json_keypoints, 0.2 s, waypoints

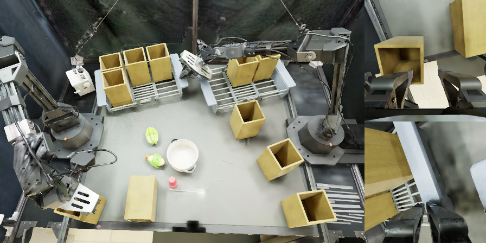R 252 54 95, 14 62 -77, -13 -76 -64, 2. L -287 315 161, -2 -1 -100, -24 -97 2, 43. Camera -380 9 831, 49 4 -87, 4 -100 -3
{"right": {"points": [235.7, -20.6, 187.5, 253.7, 62.5, 102.1, 250.7, 45.9, 88.1]}, "left": {"points": [-284.8, 316.9, 280.5, -294.1, 284.6, 161.0, -279.1, 346.1, 160.0]}}

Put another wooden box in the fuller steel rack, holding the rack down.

{"right": {"points": [233.8, -27.0, 169.4, 249.0, 52.4, 80.0, 245.8, 34.7, 66.5]}, "left": {"points": [-282.8, 318.6, 245.1, -289.8, 291.9, 125.5, -277.5, 342.3, 124.7]}}
